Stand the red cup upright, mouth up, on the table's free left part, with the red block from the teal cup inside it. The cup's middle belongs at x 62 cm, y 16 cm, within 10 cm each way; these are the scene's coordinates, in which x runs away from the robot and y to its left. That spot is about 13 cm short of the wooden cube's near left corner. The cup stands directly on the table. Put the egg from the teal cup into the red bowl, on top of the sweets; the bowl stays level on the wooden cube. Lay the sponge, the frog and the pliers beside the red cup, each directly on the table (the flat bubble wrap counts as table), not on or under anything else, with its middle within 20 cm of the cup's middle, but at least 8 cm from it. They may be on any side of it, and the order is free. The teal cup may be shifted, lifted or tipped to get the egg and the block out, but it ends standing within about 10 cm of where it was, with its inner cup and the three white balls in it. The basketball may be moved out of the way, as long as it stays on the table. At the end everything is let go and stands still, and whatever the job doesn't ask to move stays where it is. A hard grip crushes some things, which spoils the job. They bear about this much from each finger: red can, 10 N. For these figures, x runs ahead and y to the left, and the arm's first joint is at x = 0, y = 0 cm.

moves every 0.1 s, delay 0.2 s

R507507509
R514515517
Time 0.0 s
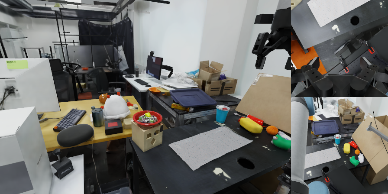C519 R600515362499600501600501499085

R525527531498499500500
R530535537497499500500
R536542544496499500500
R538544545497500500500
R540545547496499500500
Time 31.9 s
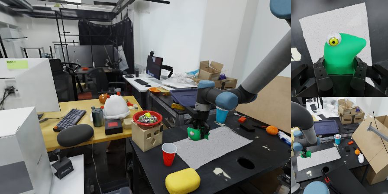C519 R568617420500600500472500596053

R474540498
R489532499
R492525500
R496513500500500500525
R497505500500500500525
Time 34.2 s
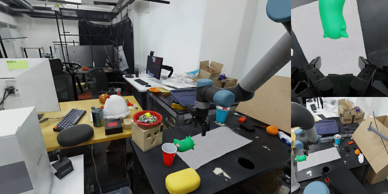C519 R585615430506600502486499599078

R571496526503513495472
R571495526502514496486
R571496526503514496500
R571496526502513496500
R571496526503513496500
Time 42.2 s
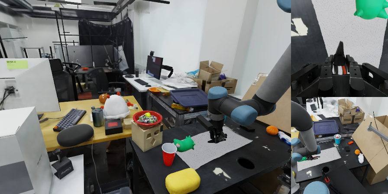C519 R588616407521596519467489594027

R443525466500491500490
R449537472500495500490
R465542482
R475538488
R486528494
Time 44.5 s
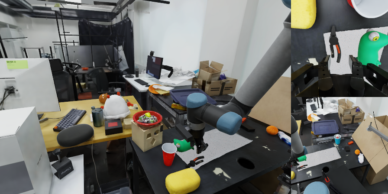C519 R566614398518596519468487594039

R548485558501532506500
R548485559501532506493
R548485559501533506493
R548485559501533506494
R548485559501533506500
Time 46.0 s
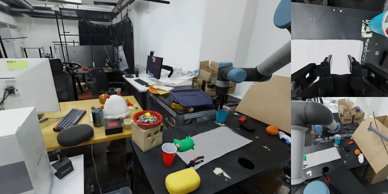C519 R630597475505600500593496535033

R551502550500517503500
R548505545500508501500
R538506533
R530506526
R516505512
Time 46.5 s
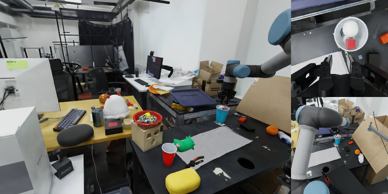C519 R651597496500600500599500512033

R509503506
R502501500
R502501501
R502501500
R502501500
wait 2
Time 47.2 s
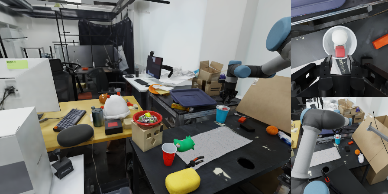C519 R654598499500600500599500512033

hold
R500510503500499501500
R500521505
R500526506500498500500
R500523504
R500518502
R499516501
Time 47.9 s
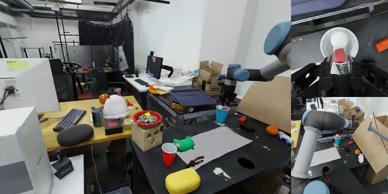C519 R655606501500600500599500514033

R499510500
R499506500
R499502500500500500467
R499501500500500501467
R499501500500500501469
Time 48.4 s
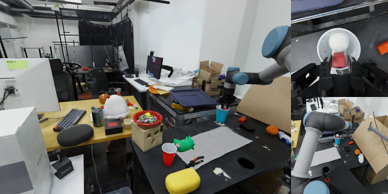C519 R655610501500600500599500514032

R499501499500500500476
R499500499500500500476
R499500499500500500476
hold
hold
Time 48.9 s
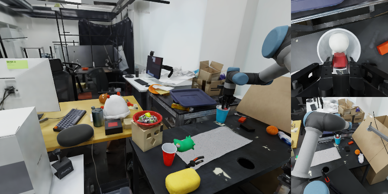C519 R655610501500600500599500514024

R500493500
R500486500499499500490
R499475499499498500490
R499467500
R484465487500496499490
R470469474500495499490
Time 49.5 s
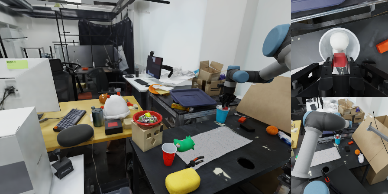C519 R655604500500600498599501515024

R453480458500494499490
R448488453500494500490
R444495449500494500490
R444495449499494500490
R443495449499495499490
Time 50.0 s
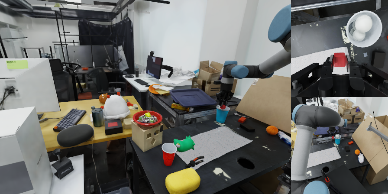C519 R636597483501600497597500524024

R443496448499495499490
R443496448500495499490
R444496448500494500490
R443496449500494500490
R443496449500494500490
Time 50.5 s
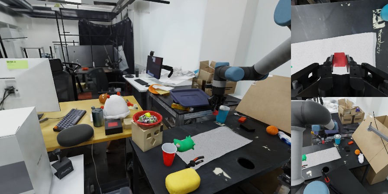C519 R611597458502600495595500531024

R443497448500495499490
R443497447499495499490
R443497448499495500490
R443497448499494500490
R444497448500494500490
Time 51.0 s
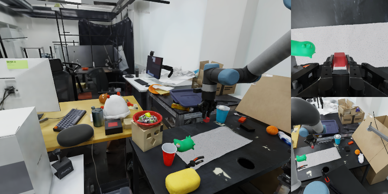C519 R586597434504600493592500540024

R443498447500495500490
R443497448500495500490
R443498448499495500490
R442500449499494500490
R441504450499495500490
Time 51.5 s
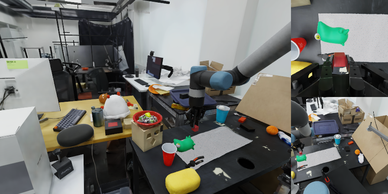C519 R561597411505600492588500547024

R443512459500497500490
R445519468
R457520480
R466517486
R483509494
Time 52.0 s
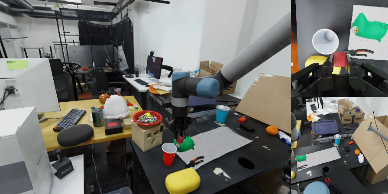C519 R537603393505599491586500551024

R491504498
R498500501
R498500501
R498499501
R498499501
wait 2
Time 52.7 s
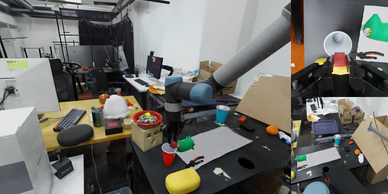C519 R533606391505599491586500551024

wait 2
R494508507
R488516513
R489524511
R495525504
R501522498
R502519498
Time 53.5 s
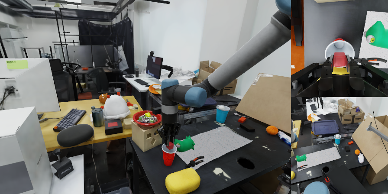C519 R530612395505600491586500551024

R502511498
R501507498
R501502498499500499514
R501501498499500500506
R501500499500500500506
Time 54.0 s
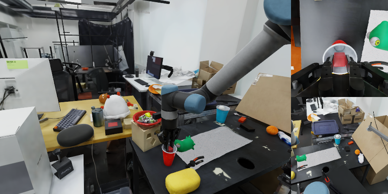C519 R530617394505600491586500551024

hold
hold
hold
hold
hold
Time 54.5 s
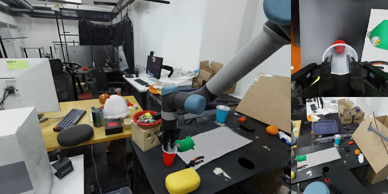C519 R530617394505599491586500551030

R501492500
R501484500
R504471504
R508463507
R526468523500502500500
R542478536501504500500
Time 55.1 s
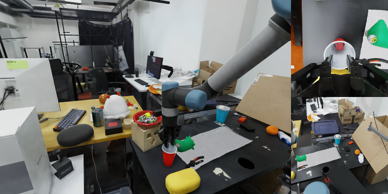C519 R531609395505599491586500551030

R555490548501506500500
R556492548502506501500
R557494549502506501500
R557494548502506501500
R557494549502506500516
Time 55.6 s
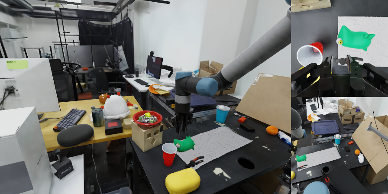C519 R552603413504600493590500544030

R557494549501506500516
R557493549502506500515
R557493549502506501500
R558494550502506501500
R557495551502505501500
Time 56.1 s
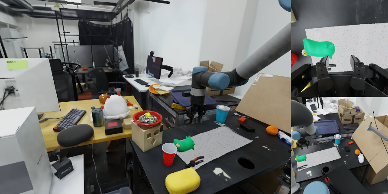C519 R578600435503600495593500536046

R557496550501505500500
R557496548501506500500
R557496549501506500500
R557497549501506500500
R557497549501506500500
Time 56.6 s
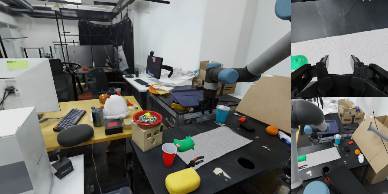C519 R603597457501600497596500527046

R558497548501506501500
R558498548501506501500
R558500548501505501500
R557503549501505500500
R558505548501504500500
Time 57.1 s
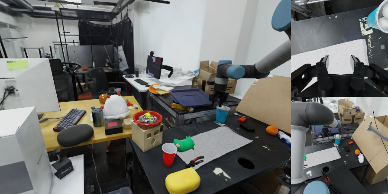C519 R628595479500600499598500518046

R553507545
R549509540
R537509531
R529509523
R515506512
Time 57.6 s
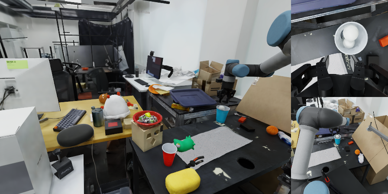C519 R650597498500600500599500515046

R508505505
R502504500
R501503500
R501503500
R501502500
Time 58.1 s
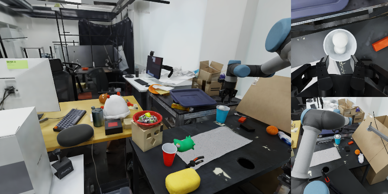C519 R654598501500600500599500515046

hold
hold
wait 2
R499509508506502501500
R498518515512503502500
R498525517514503502500
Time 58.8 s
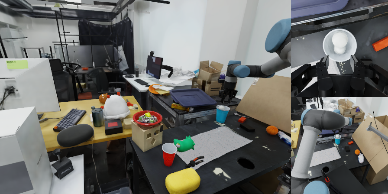C519 R654599502500600501599500515046

R498525514512503502500
R499523507507502501500
R499520503503501500500
R499518499
R499517499
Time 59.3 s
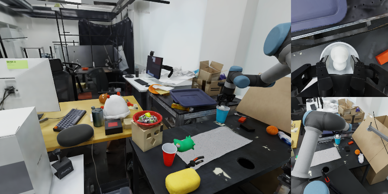C519 R654608508498598518599500511046

R499511499
R498506499
R498501499500500500460
R498501499500500500460
R499501499500500501460
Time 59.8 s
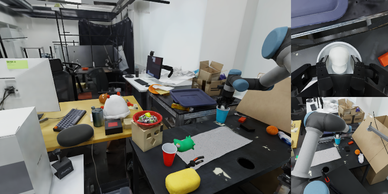C519 R654613508498599517599500511045

R499501499500500501460
R499501499500500500460
R499500499500500500460
hold
hold
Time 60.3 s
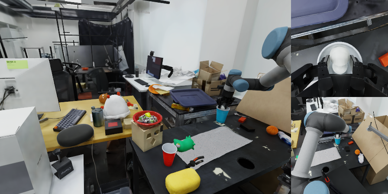C519 R654613507498598517599500511041

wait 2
R500493500
R500486500500499500490
R500478500
R500475501500498500490
R495465498500497500490
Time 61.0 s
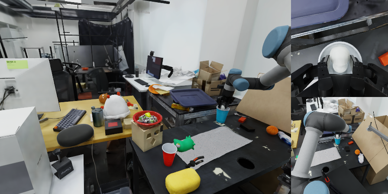C519 R653610507498599517599500512041

R490456496501496500490
R469457484501494500490
R452467474501494500490
R436479465501493500490
R435483465501494500490
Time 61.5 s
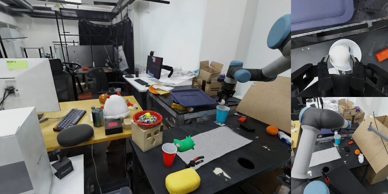C519 R644596501496599516598501518041

R434486465501494499490
R435486465501494499490
R434486465501494500490
R434486464501494500490
R434486465501494500490
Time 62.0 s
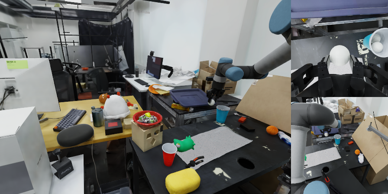C519 R615591484495599516596500527041

R434486464502494500490
R434486465501494501490
R435487464501495500490
R434486464501494500490
R435487463501494500490
